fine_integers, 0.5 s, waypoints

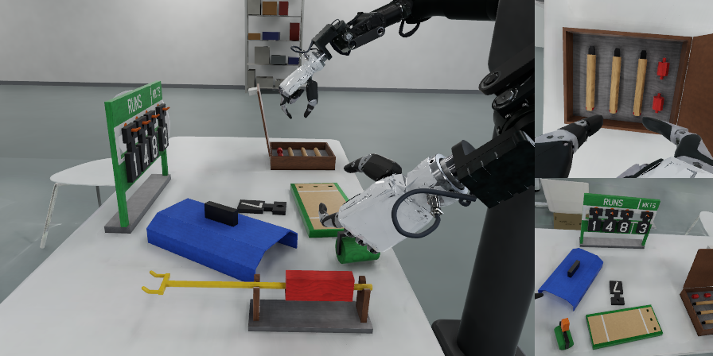R 458 -319 136, -10 9 -99, 97 21 -8, 35, tips 0 100 197, -1 166 206, -11 117 143, -31 122 144, -48 130 145. L 384 291 161, 53 -85 -3, 52 36 -77, 56, tips 26 91 198, 28 173 208, 31 119 145, 49 121 142, 66 128 140. Camera 427 808 370, 10 -93 -36, -99 -11 1
45814,-31929,13571,-18940,-23340,-111,3513,-40,9967,19688,-139,16550,20560,-1097,11709,14329,-3055,12202,14438,-4793,12963,14460,38359,29061,16125,1149,18104,-14199,5557,2581,9077,19810,2768,17273,20815,3117,11885,14548,4946,12101,14198,6620,12817,13975

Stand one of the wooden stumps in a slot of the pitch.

43646,-35594,5409,-18548,-21095,-4314,3159,-39,9927,19691,-137,16590,20568,-1097,11709,14329,-3053,12203,14431,-4793,12963,14460,38237,29895,15461,-3390,17454,-14866,6202,2585,9142,19811,2772,17208,20811,3117,11885,14548,4946,12101,14198,6619,12817,13973
